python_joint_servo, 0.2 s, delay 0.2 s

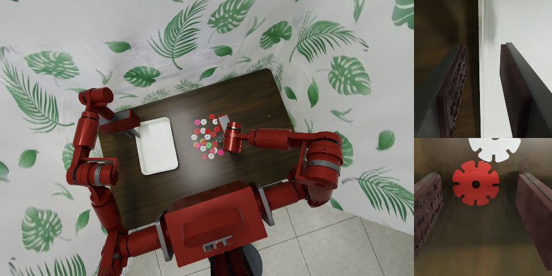R joints 55 105 -41 -96 -22 -52 149, 290 -161 28, 0 -1 -100, 100 6 0, 44. L joints -42 104 -101 51 -14 96 -11, 433 261 42, -35 -13 -93, -8 -98 16, 20. Camera 201 -28 926, 13 -5 -99, -30 -95 1
right.servo_j([0.957, 1.831, -0.722, -1.681, -0.389, -0.900, 2.597])
right.gripper.move(0.044)
left.servo_j([-0.725, 1.820, -1.758, 0.897, -0.250, 1.682, -0.184])
left.gripper.move(0.020)

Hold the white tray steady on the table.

right.servo_j([0.953, 1.836, -0.725, -1.681, -0.391, -0.895, 2.602])
right.gripper.move(0.043)
left.servo_j([-0.725, 1.799, -1.807, 0.912, -0.205, 1.668, -0.207])
left.gripper.move(0.018)
